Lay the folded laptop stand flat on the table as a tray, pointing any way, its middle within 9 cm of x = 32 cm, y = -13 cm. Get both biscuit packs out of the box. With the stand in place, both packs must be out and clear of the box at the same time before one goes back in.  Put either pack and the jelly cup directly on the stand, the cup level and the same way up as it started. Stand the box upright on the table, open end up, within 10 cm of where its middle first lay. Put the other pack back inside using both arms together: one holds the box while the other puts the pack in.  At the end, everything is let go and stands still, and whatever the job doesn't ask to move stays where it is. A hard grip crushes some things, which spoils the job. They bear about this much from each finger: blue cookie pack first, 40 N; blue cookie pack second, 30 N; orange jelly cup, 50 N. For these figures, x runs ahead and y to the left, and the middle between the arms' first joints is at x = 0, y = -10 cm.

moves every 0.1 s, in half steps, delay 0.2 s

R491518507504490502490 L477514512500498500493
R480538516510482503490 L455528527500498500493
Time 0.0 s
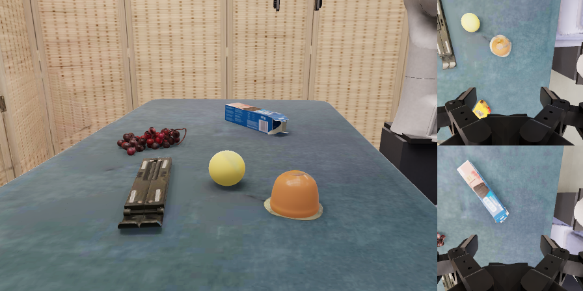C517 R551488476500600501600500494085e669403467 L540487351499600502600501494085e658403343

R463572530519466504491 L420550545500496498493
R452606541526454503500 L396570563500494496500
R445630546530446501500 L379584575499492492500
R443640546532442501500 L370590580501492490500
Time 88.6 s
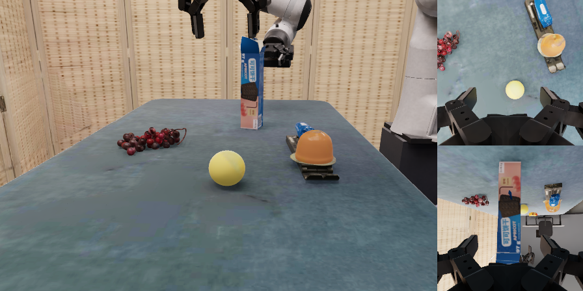C517 R537519513464534413592500461085e601408501 L507502402507598517592500460085e608397353

done
